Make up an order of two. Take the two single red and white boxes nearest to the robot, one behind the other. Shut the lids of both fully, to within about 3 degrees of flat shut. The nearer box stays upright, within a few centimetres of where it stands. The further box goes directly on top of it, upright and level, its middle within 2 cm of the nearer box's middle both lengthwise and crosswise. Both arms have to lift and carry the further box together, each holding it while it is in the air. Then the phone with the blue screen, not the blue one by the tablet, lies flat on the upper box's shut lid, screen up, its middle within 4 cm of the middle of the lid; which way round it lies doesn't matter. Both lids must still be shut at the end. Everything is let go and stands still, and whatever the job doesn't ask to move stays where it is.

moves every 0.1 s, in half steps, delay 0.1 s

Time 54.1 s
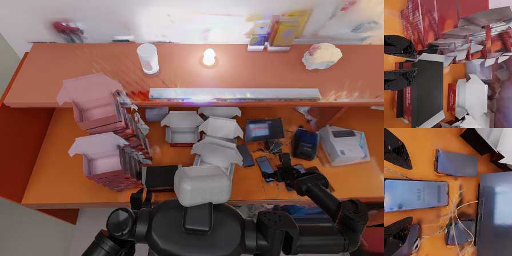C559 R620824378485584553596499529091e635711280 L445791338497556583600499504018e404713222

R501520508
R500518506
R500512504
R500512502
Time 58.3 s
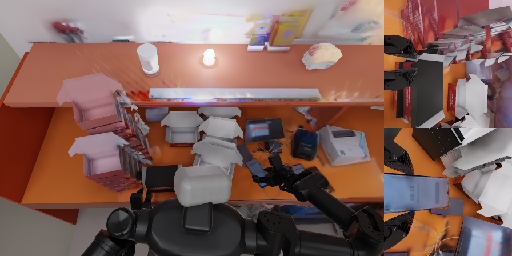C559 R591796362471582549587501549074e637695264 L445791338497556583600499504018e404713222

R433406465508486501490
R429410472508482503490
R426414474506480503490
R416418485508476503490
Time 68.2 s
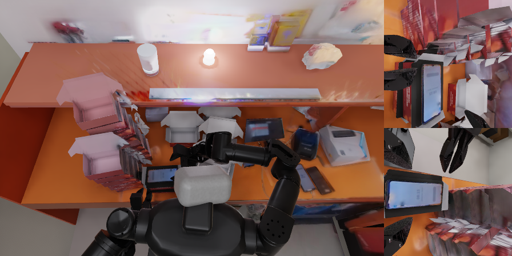C559 R474779358432573495492500600093e594715337 L445791338497556583600499504018e404713222

hold
hold
hold
hold
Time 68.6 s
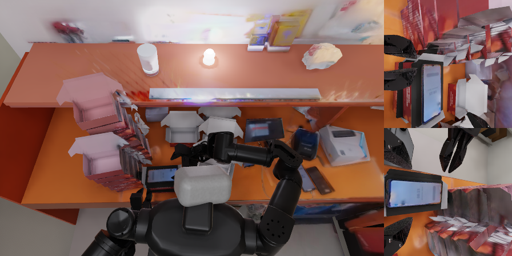C559 R474778358432573495492500600093e596715336 L445791338497556583600499504018e404713222

hold
hold
hold
hold
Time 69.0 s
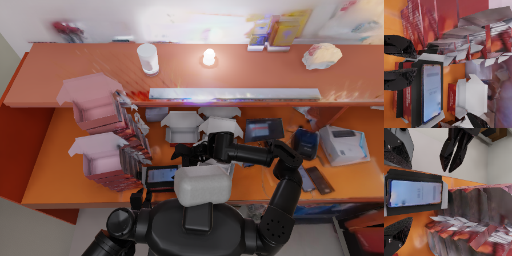C559 R474778358432573495492500600093e596715336 L445791338497556583600499504018e404713222

hold
hold
hold
hold
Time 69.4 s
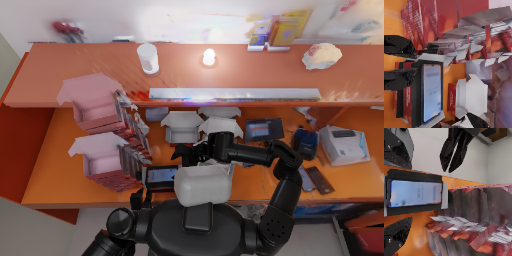C559 R474778358432573495492500600093e596715336 L445791338497556583600499504018e404713222

hold
hold
hold
hold
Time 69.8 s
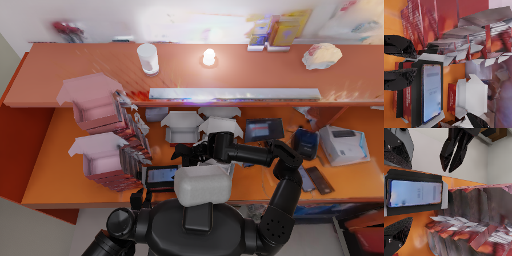C559 R474778358432573495492500600093e596715336 L445791338497556583600499504018e404713222

done
